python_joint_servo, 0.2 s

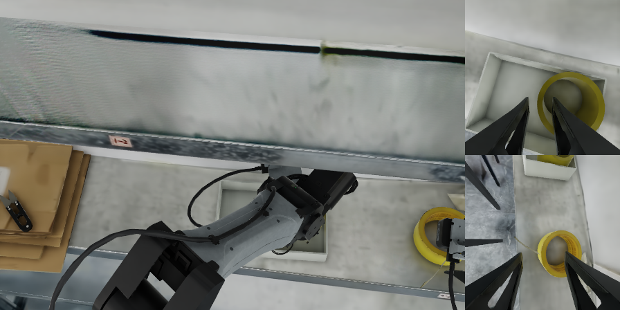R joints -24 103 67 -51 -34 -112, 335 -278 76, 27 49 -83, 96 -9 26, 63. L joints -38 119 84 -38 -26 -48, 401 11 51, 48 18 -86, 25 -96 -6, 36. Camera -5 10 899, 52 9 -85, 10 -99 -5
right.servo_j([-0.420, 1.804, 1.177, -0.891, -0.589, -1.952])
right.gripper.move(0.063)
left.servo_j([-0.667, 2.081, 1.473, -0.663, -0.458, -0.834])
left.gripper.move(0.036)

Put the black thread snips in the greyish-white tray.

right.gripper.move(0.064)
left.servo_j([-0.622, 1.933, 1.387, -0.652, -0.455, -0.818])
